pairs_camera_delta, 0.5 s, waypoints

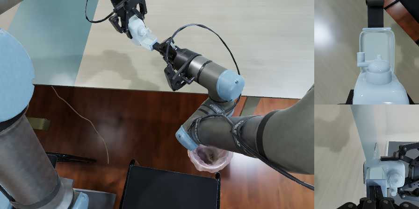R 0 -200 761, -67 -50 56, -26 -55 -80, 4. L -75 -266 796, 26 55 80, -70 67 -23, 60. Camera 765, -8 -40 -91

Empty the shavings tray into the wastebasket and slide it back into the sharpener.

R: position x=-11 y=-8 z=+9 rotation rx=-0.1 ry=+0.1 rz=+0.0 grip=-4 | L: position x=+0 y=+0 z=+0 rotation rx=-0.1 ry=+0.0 rz=+0.0 grip=-39
